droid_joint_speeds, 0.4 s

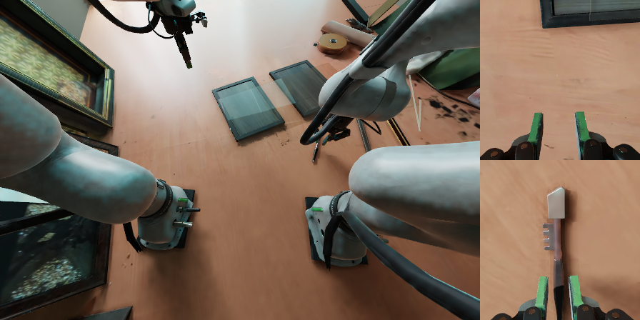R joints -24 -4 26 -168 12 158 12, 299 -299 41, -11 5 -99, -33 -94 -1, 24. L joints -14 7 12 -121 -2 129 66, 559 286 202, 0 0 -100, -90 -43 0, 34. Camera -61 6 600, 41 6 -91, 7 -100 -3

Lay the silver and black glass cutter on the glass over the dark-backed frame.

[-0.03, 0.17, 0.01, 0.01, -0.09, 0.15, 0.06, 0.74, 0.00, 0.00, 0.00, 0.00, 0.00, 0.00, 0.00, 0.62]
